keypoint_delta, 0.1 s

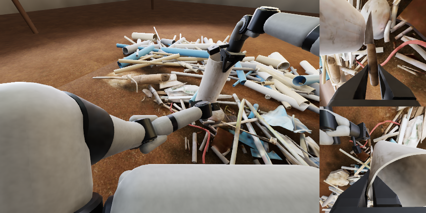R 316 299 536, -4 100 -6, -3 6 100, 5. L 232 560 490, 22 83 52, 16 49 -86, 25. Base. Camera 762, 0 72 69, 100 -1 0

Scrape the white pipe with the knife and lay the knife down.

R500500500500500505501500495 L503495510497487520505511478 B500500500
